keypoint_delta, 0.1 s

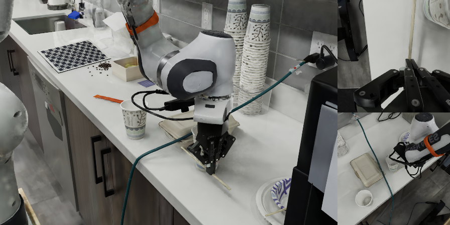R 105 547 794, 1 100 0, 87 -1 50, 4. Camera 620, 0 44 90, 100 0 0

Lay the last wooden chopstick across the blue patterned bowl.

R510498499503500501494500499
